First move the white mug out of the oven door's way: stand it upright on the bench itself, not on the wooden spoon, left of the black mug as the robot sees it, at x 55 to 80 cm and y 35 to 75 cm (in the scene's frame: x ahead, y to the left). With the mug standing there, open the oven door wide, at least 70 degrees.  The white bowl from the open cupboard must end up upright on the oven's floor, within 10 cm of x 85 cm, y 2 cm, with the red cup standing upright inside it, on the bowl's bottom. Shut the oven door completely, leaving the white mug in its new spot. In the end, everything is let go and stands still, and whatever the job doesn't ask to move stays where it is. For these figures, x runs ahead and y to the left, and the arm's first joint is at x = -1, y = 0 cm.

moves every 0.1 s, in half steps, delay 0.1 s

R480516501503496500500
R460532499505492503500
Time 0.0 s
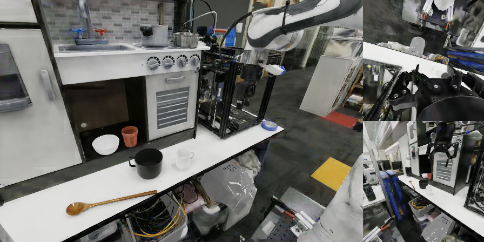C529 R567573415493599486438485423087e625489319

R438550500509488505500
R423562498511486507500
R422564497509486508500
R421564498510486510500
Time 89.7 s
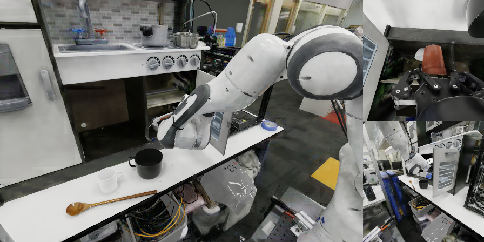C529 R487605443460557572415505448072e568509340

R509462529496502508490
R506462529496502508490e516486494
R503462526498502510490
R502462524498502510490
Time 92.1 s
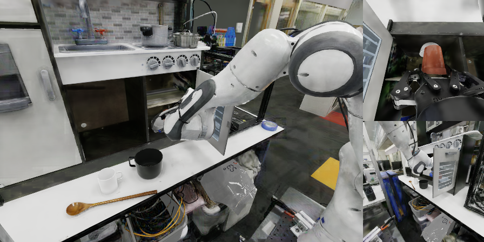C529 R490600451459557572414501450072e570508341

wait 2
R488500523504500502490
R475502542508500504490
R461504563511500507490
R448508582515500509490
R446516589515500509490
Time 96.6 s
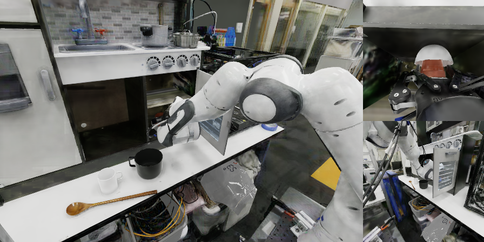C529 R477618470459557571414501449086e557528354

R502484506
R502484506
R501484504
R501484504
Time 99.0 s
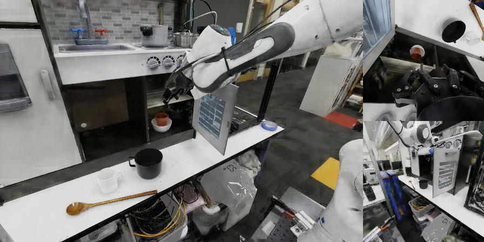C529 R493570430458582539435503424062e606491331

R558372447485516489481
R552370450485516489476
R547370451488516489485
R530412467491514492487
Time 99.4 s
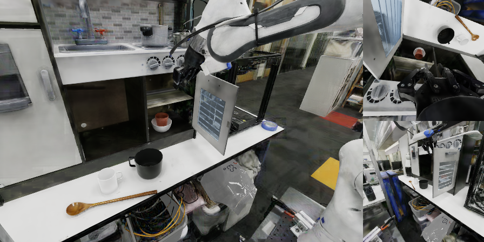C529 R502550422464586536431501428035e619489326

R517454483495510494495
R505492496496508495500
R498510504498506494500
R495512504498506494500
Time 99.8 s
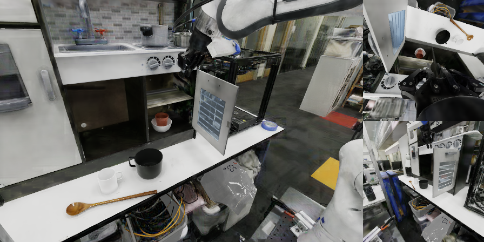C529 R505540418466588535429500430026e624489324

R494510505499504496500
R492508506
R494504508
R495500507
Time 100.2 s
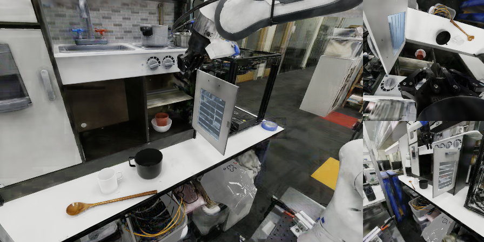C529 R505541418468588535428501431026e623489325

R498496504
R500496500
hold
hold
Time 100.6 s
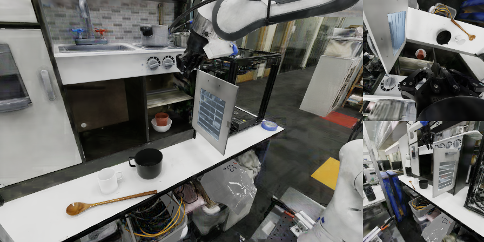C529 R504541419469588535428502431026e621489325

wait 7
R531494506
R559490511501498502500
R577486514
R591484513501494504493
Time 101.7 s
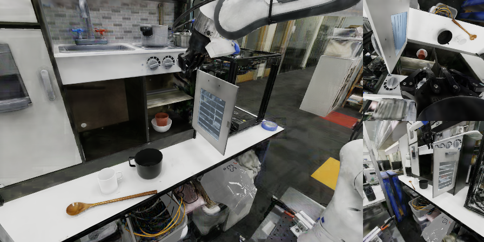C529 R508540421469588536427502432026e623489324

R600486511502492506493
R603486511502492506494
R581494503504492505500
R579494505504492505500
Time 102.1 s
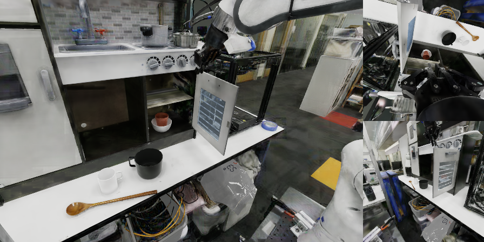C529 R521537424468587537427502432019e632490321

R580494506503492503500
R588492513504492505500
R573496510501492504500
R577496509501492504492
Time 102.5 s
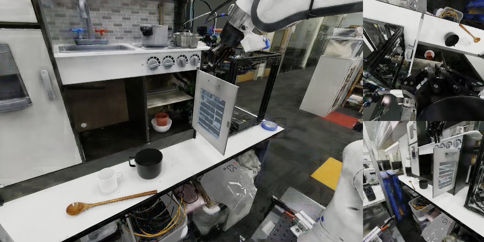C529 R533535427466586538428502431019e640492318

R580498509501490504492
R588498513504490505493
R572500508504492505500
R574510509504492505500
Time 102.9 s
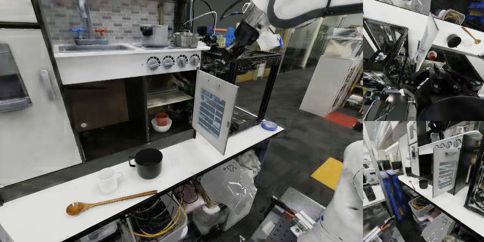C529 R544533429464585538429502430011e646494315

R577518509502492506500
R587524514502490506500
R567520512502492506500
R547544503504492505493
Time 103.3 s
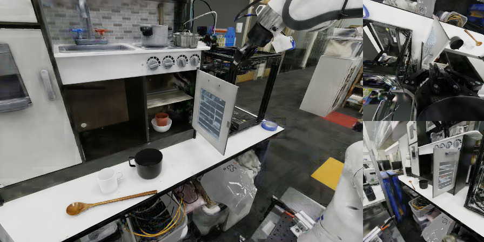C529 R556534432463584538430501429010e652497312

R526568497505492506493
R517590496505492506494
R510574500505492506500
R506576498506492508500
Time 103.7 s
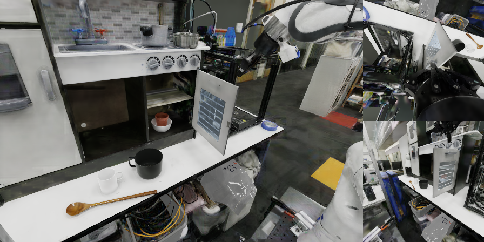C529 R562543432462584538431501428003e656499310

R499578496506492508500
R497570497506492508490
R475560482506494508496
R455546470508494509497
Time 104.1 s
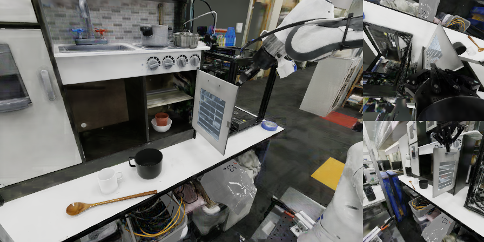C529 R562554431460583538432501427001e657500309

R433528459509494511500
R418516454509496511500
R411506452509496511500
R430502465505498509500
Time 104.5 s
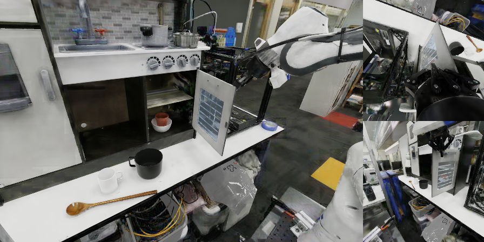C529 R553558425457581540434502425000e657499309

R426504473505498509500
R418504479503498510500
R403504479503498510500
R415506485502498509500
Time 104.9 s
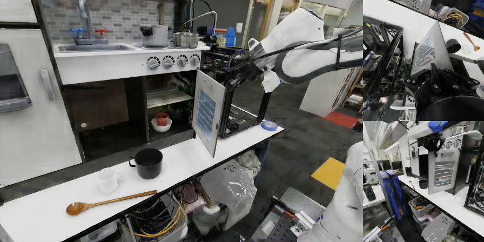C529 R544558420454578542435503424000e654498309

R409508490502500509500
R404506496502500509500
R393504500503498510500
R409502505500498510500
